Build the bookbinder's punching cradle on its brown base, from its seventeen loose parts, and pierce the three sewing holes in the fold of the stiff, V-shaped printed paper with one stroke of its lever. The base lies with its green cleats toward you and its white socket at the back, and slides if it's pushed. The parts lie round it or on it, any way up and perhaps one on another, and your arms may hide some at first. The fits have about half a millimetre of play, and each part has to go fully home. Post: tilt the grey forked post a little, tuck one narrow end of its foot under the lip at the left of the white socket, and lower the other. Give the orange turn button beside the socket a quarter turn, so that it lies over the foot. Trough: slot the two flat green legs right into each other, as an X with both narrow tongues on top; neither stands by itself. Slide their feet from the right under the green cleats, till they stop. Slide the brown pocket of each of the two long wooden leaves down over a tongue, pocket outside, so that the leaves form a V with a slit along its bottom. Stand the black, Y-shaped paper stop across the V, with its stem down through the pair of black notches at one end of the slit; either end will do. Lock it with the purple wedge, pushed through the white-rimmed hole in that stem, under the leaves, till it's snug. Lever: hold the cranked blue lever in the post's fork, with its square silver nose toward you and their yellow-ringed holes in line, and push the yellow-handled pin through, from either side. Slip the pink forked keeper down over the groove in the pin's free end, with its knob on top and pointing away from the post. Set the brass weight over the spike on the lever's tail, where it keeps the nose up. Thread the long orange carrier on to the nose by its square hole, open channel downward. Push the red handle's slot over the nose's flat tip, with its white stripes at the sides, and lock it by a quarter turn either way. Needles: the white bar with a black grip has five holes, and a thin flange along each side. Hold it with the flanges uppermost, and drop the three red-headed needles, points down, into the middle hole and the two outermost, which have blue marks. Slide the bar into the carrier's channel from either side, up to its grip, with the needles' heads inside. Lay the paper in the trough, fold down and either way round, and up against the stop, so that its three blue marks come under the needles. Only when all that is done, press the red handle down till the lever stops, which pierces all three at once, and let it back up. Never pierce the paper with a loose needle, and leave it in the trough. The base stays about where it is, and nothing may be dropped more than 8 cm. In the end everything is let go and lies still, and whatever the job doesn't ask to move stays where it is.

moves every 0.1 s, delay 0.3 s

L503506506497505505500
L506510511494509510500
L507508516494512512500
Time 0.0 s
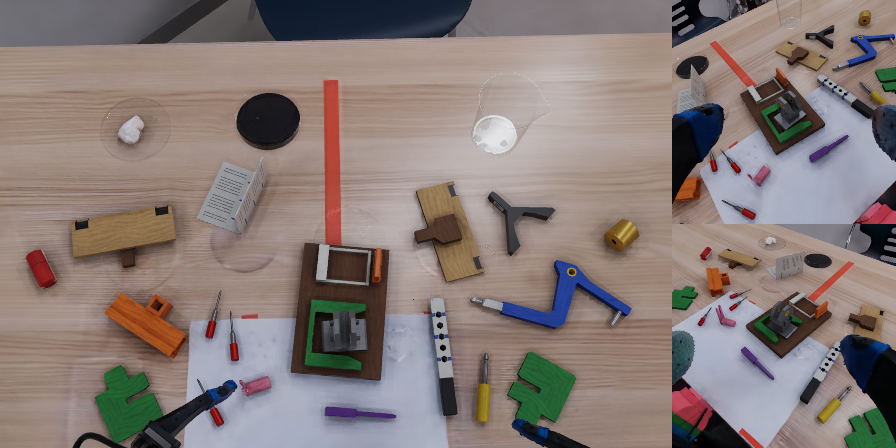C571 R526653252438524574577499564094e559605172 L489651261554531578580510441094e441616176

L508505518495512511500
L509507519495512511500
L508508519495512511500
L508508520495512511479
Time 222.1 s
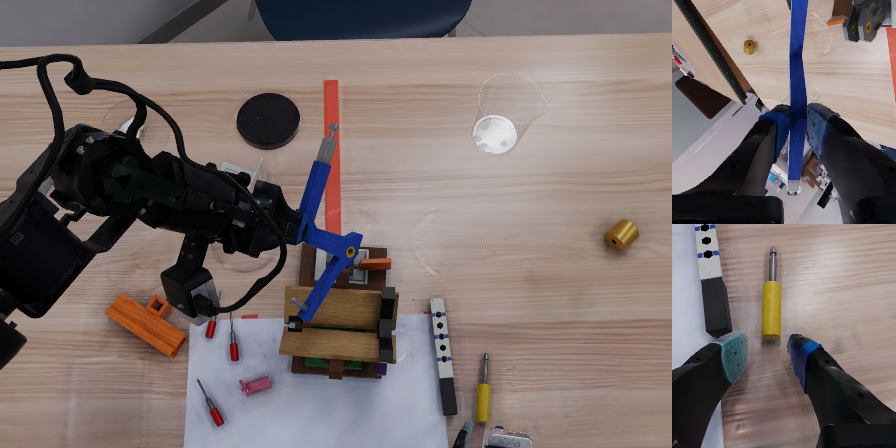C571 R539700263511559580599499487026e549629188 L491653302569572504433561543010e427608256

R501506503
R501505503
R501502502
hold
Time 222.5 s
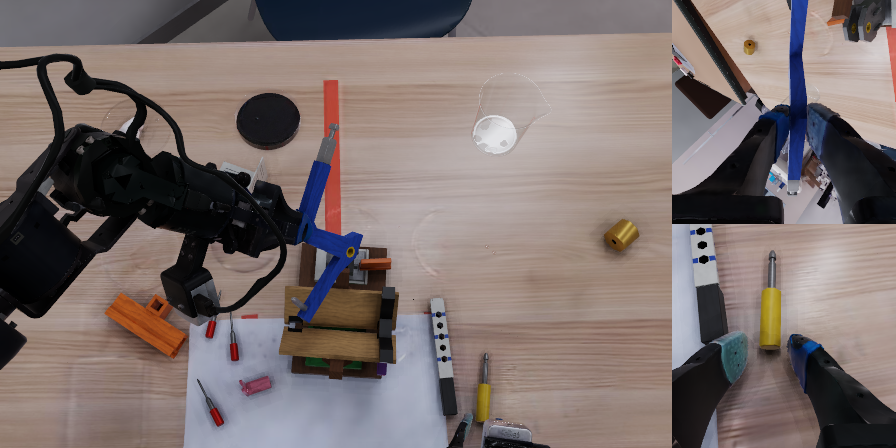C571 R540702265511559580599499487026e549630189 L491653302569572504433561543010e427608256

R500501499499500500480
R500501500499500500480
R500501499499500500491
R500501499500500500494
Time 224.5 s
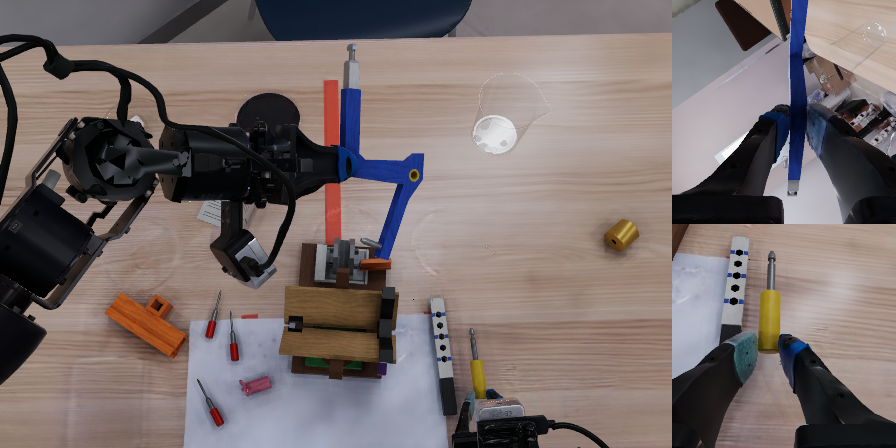C571 R537694272494552585598489514013e559629193 L505635314589540522455582536010e431612256

R493495518506483493490 L509477519498490483491
R493495518506483494490 L506477519497489483491
R494495518506483494490 L503478520496489484491
R494495518507482494490 L501479519496489484491
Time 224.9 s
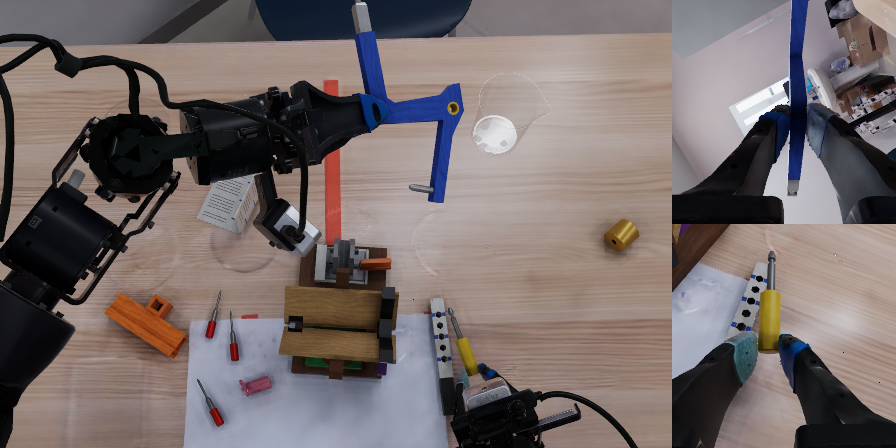C571 R535693279478548585591478535013e563630199 L510624321592517535471591531010e435615257

R494495518507482494490 L499479520496488484491
R494496518506483494490 L500479520496489485491
R494496517506483493490 L499481520496489485491
R494495517506483493490 L497482519495488485491
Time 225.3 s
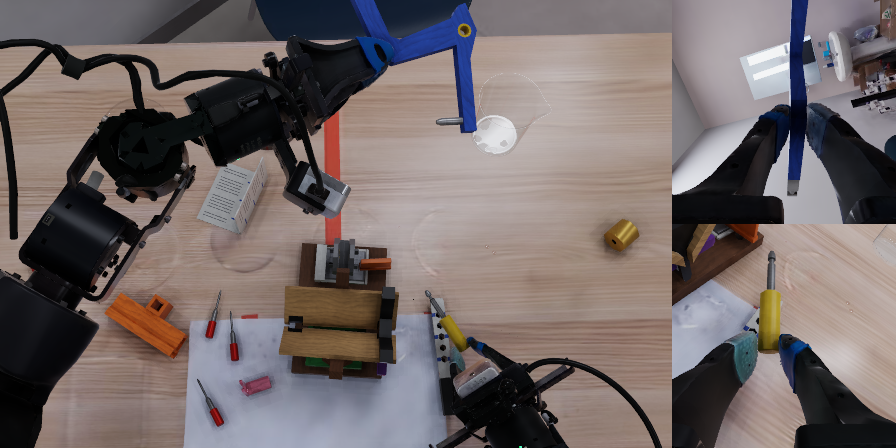C571 R532692285461544581578468554013e567631207 L510615329587498550488596524010e439618257

R495495517506483494490 L494487518494488485491
R495495518506483494490 L493489518494489485491
R495496518506483494490 L492492518493488486491
R495496517506483494490 L490494518493488486491
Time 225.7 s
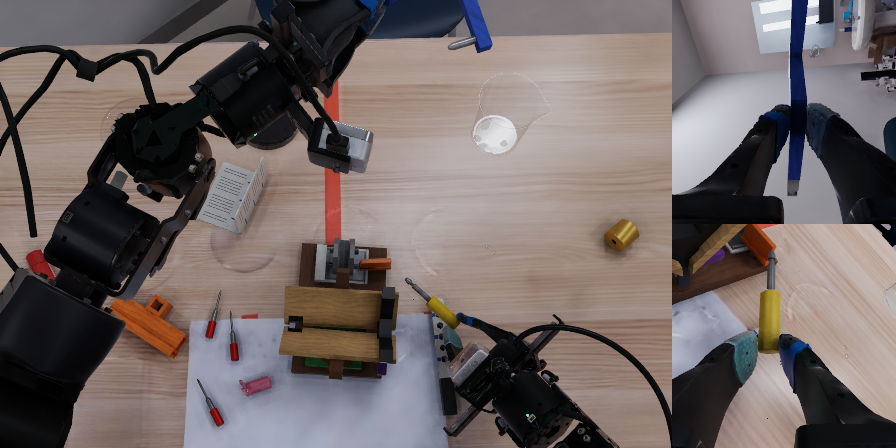C571 R529691291447542573559457568013e569631216 L508608338575485564505598518010e443620258

R494496517506483494490 L489496516492489486491
R493496517505483494490 L487499517491488487491
R493496518505483494490 L487500516491488487491
R491495518506483494490 L487501515491488487491
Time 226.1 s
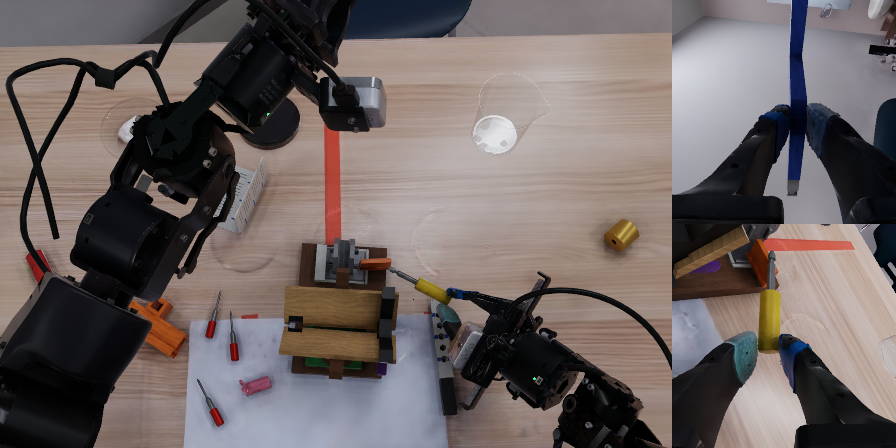C571 R528690297434542562537447576013e569631226 L504605345560478577522597512010e448622258

R492496517506483494490 L488504514490488487491
R493496517505483495490 L488506513490489488491
R495497511503490497490 L489508511490489488491
R498497506502497499490 L489508509489489488491
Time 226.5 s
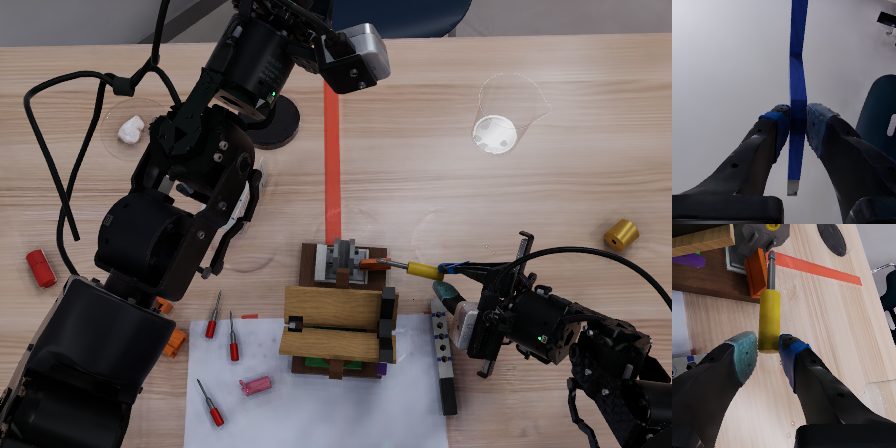C571 R526690302426545550516440578013e568630236 L498604351543478588535593506010e452623257

R497499500 L491511507489490488491
R497499499 L490513506489490489491
R496498499 L490518505487489490491e504498502
R496498499 L489521504486489490491e503497503
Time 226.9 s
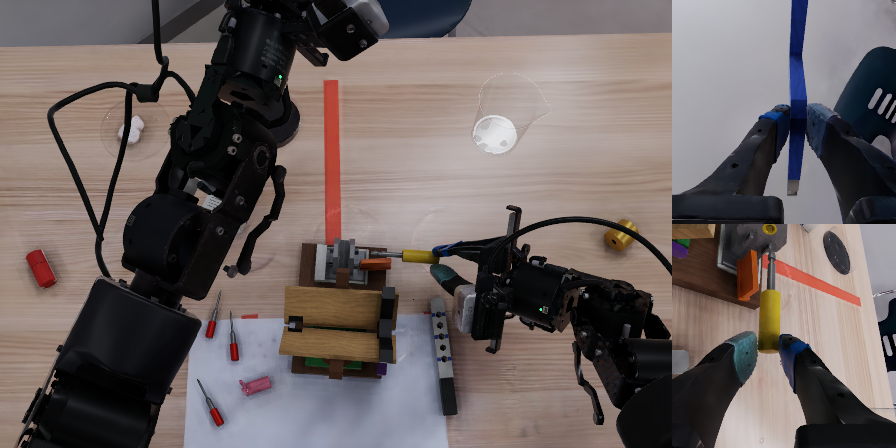C571 R525689306423547543505437577013e565628243 L493607355524486596550587500010e456624257

R497498499 L491521503487490492491
R497499500 L489517503488490491491
R498499500 L493518500488490490491
L493519499487490490491
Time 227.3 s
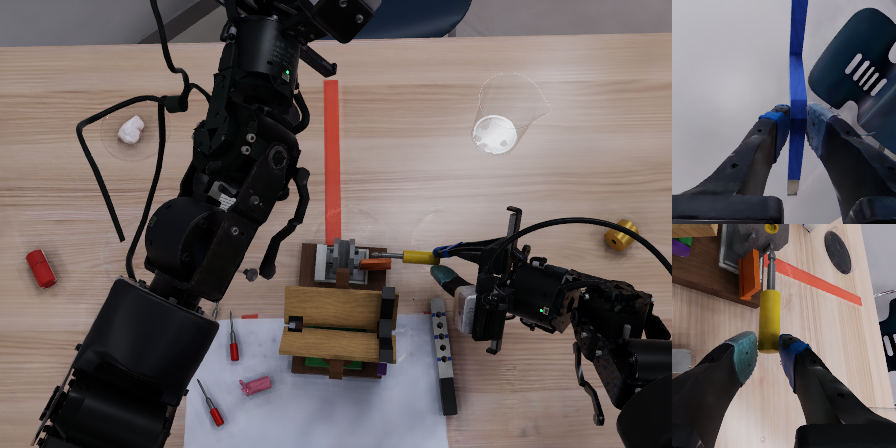C571 R525689306422546543505437577013e565628243 L487617357505504600564577493010e460624258

L496520496487491490491e503495504
L497519494487491491491e500494505
L498517492487492494491
L498518490486491493491
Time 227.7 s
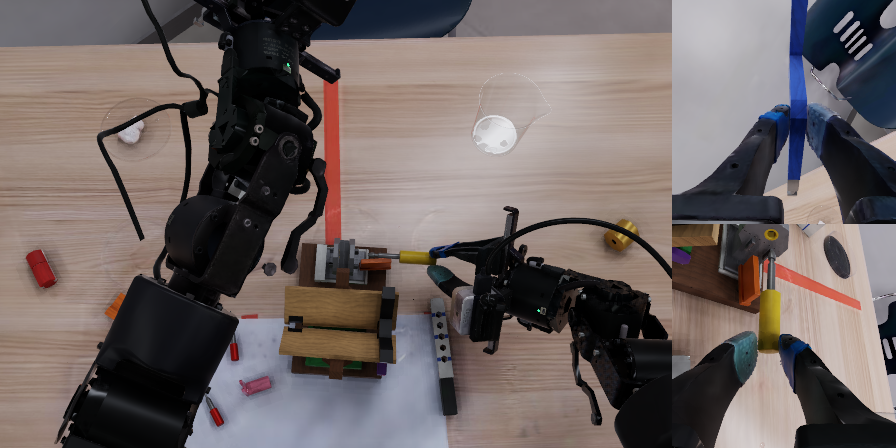C571 R524689306422546542505437577013e565628243 L484624356494521598575566491010e463624258

L504521486485492492491
L505522485485492492491e503496503
L504513491491496495491e496495504
L501509494494497498491
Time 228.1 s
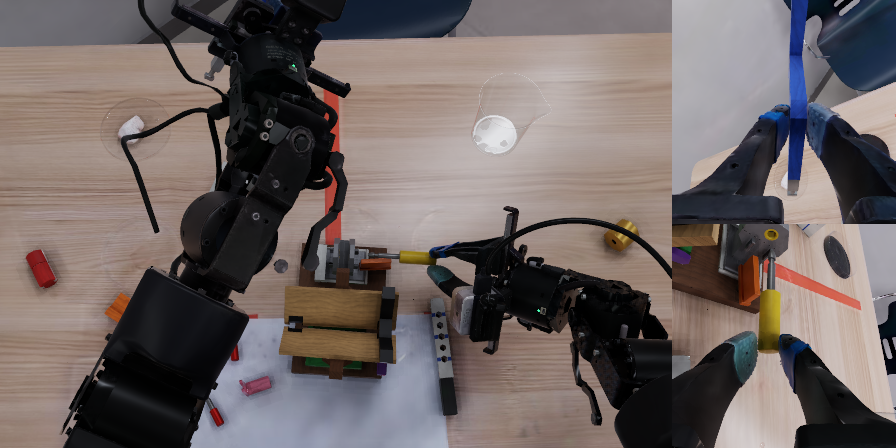C571 R524689306422546542505437577013e565628243 L483633353485541590583555489010e464623259

L497511493493495497491
L500515491491496496491
L502510494493497497491e496495504
L502508494494497498491e494494506
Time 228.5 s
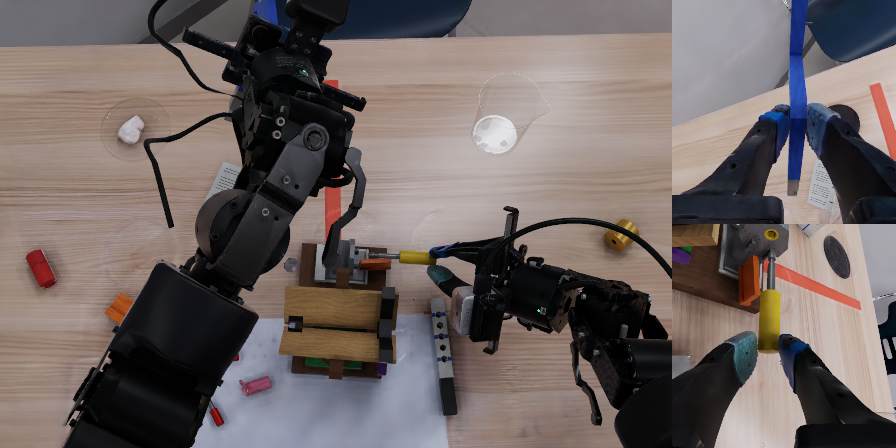C571 R524689306422546542505437577013e565628243 L484640348482555582588546488010e465621260

L499503496496498500491
L497502497497498499491
L499504496496498498491
L500505496496498498491
